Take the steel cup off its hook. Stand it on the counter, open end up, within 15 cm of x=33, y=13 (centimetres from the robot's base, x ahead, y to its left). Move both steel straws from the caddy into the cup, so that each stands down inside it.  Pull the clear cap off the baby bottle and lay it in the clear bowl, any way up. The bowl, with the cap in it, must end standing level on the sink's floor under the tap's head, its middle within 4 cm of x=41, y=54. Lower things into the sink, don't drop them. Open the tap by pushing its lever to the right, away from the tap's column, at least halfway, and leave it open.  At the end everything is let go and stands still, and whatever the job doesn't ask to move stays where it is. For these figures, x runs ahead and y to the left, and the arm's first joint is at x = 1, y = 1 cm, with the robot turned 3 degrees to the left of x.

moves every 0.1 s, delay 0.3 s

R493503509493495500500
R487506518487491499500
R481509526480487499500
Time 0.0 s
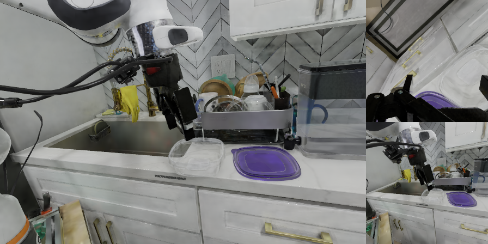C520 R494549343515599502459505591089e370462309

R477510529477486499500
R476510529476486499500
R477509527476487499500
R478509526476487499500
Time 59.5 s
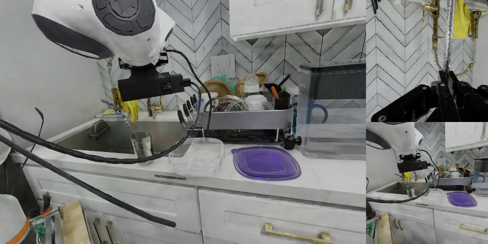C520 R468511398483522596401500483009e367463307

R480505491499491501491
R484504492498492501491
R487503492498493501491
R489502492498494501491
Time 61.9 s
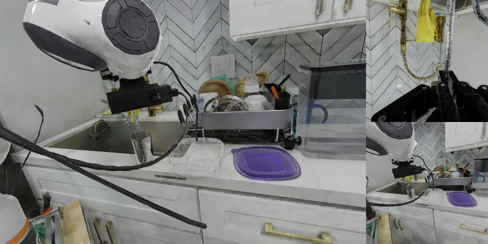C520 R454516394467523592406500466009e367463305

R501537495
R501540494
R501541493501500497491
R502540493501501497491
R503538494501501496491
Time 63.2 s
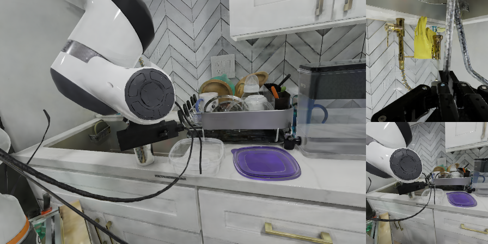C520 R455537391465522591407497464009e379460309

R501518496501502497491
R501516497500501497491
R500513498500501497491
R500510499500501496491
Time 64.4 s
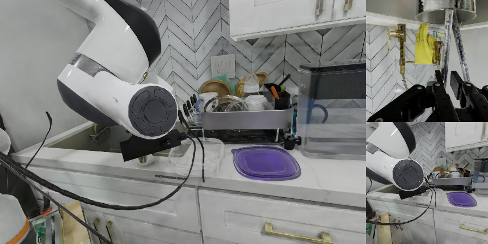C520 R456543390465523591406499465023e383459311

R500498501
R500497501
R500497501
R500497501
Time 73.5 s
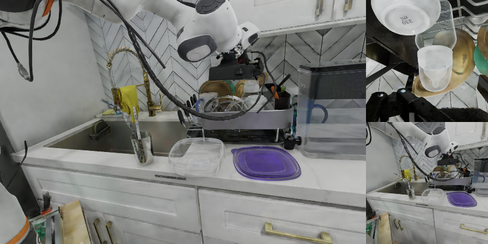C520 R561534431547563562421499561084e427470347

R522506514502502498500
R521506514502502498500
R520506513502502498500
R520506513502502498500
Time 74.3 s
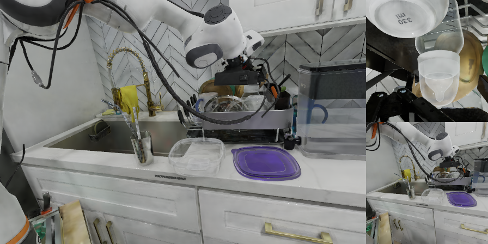C520 R565539437547564561421499561084e432475351

R515500506502502498500
R514500506502502498500
R514500505502502498460
R512501504502502498460
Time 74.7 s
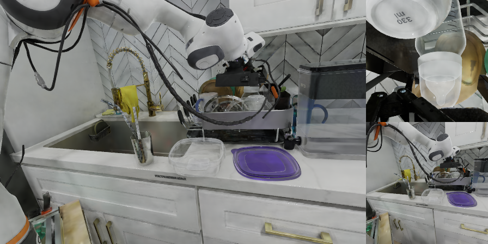C520 R566540438547564562421500561084e433477352

R510502503501502498460
R506501501500501499460
R502501501500500499460
R500501499500499500460
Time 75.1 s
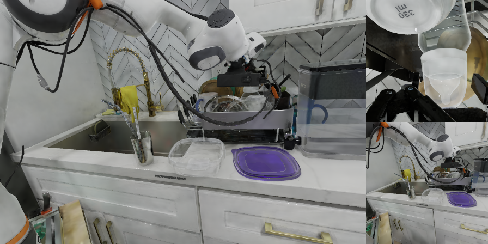C520 R569540439548562562422499562069e434478353

R499501499499499500460
R498501498
R498501499
R498501499
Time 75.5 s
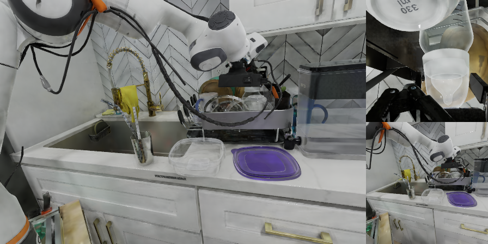C520 R570540439549561562422499563066e435479354

R498501499
R498501499
R498501499
R498501499
R498501499
R498501499
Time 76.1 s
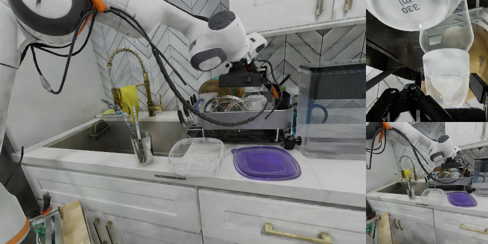C520 R570540439549561562422500562066e435479354

R498501499
R498501499
R498501498
R499492498
R500482498
R499465495502501500490
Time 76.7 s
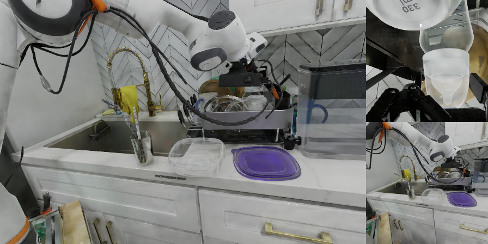C520 R570540439549562562421501562066e435479354

R498448493504502499490
R491441487505502499490
R485440482505501500490
R474459474501501502490
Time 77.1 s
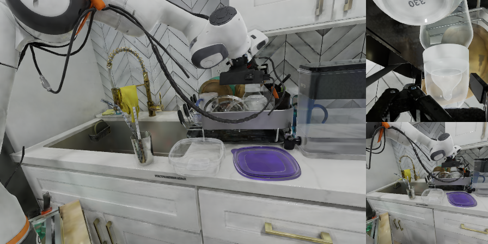C520 R570537438549562561421502561066e435478353

R465478467498501505490
R459493463496501506490
R465498472497501506490
R463500472497501506490
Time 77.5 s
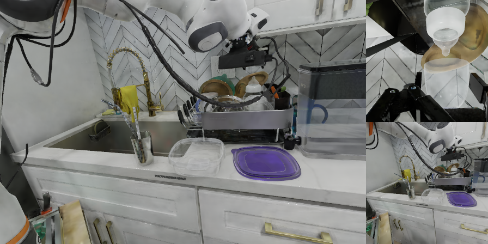C520 R568522432549561562420502561066e429472348

R461500470496501506490
R458500466495501506490
R464497473497502505490
R463496472497502505490
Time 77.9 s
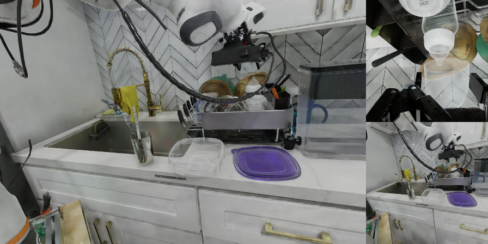C520 R560523425546566560420502560066e423468343

R461497470497502506490
R458499466496501506490
R465497473498501505490
R464497473498501505490
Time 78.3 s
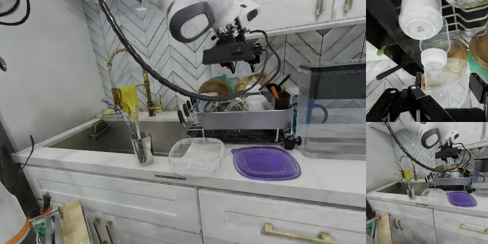C520 R551524415542572555419502559066e416463336

R463498471497502505490
R460501467496502505490
R469498475498502504490
R468501474498502504490
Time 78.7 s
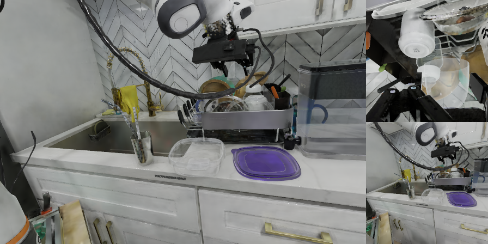C520 R542526406538577551419502558066e409460331

R467504473497502505490
R465508471497502505490
R464512471497502505490
R463515472497502504490
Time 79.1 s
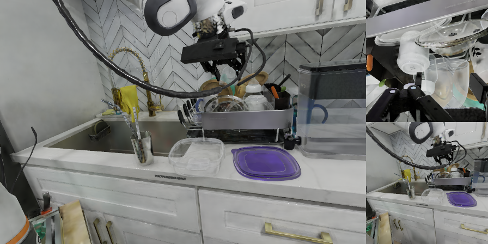C520 R535528400535581547418502558066e403459326

R464516474497502504490
R464520477497502504490
R465523479497502504490
R467525481497502503490
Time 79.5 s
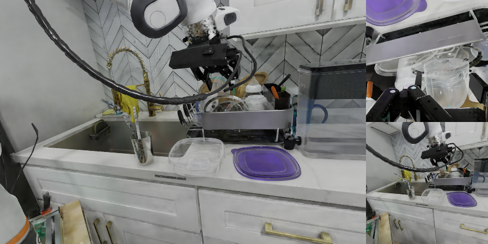C520 R526534391530586542418501557066e398458321

R469527483497503503490
R472529485497503502490
R475528487498503501490
R482520491499503500490
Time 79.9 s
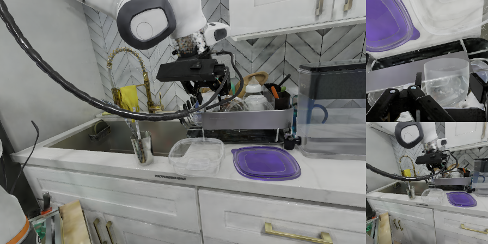C520 R517544384525589537418500557066e393458318

R486516493499504499490
R490512494500504498490
R492510495500504497490
R493507496500504497490
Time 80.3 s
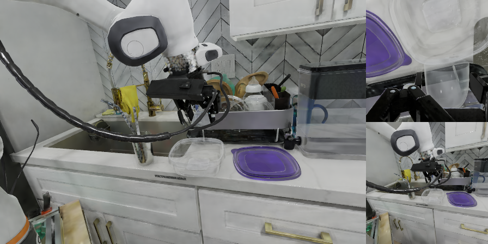C520 R509555380520592533417498556066e390458317

R495505497501503497490
R497502498501503497490
R498500498501503497490
R499499499501503497490
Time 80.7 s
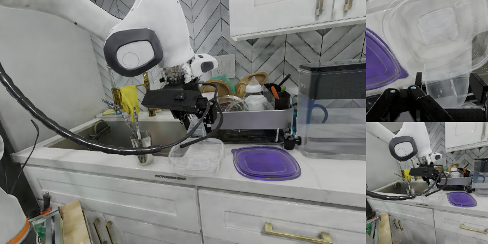C520 R505561378519593531417498556066e390458317

R499499499501503497490
R499499499501503497490
R501497500502503496490
R503494501502503496490
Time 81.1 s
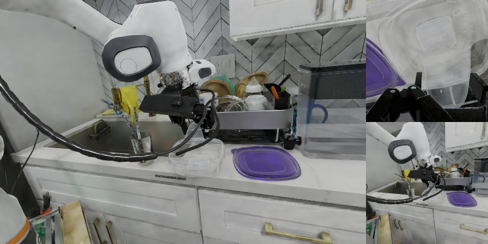C520 R503564376518594530417498556066e390458317

R504492501502503496490
R504491502502503496490
R504491502502503496490
R504491502502503496490
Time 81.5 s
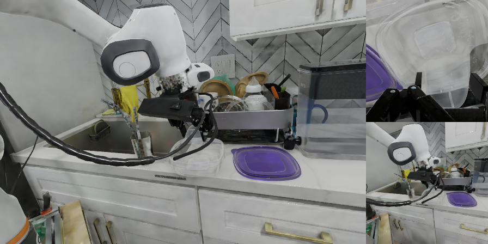C520 R502565376518594529417498556066e389458317

R502492502502503497490
R501494501502502498490
R500497501
hold
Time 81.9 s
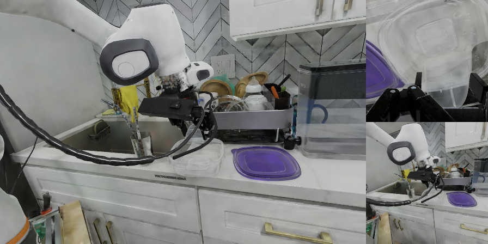C520 R503564376520593530418499557066e389458317

hold
hold
hold
hold
